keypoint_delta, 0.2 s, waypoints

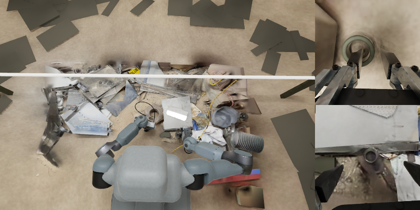R 215 1473 240, -5 90 43, 100 0 10, 101. L -86 1551 280, 14 99 -3, -19 0 -98, 30. Camera 1572, 0 95 32, 100 1 0

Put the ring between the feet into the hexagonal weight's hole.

R500504495494499499502501503 L500501500501499500500499500
